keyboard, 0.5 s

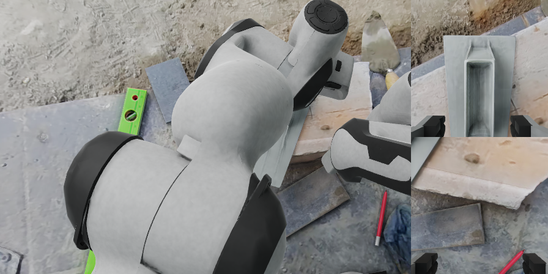R 318 924 233, -8 98 -18, 94 14 32, 78. L 185 905 389, 0 100 1, 96 0 -28, 58. Camera 1059, 0 96 30, 100 0 0

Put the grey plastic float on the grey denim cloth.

R> w1 L> d2 f18 w1
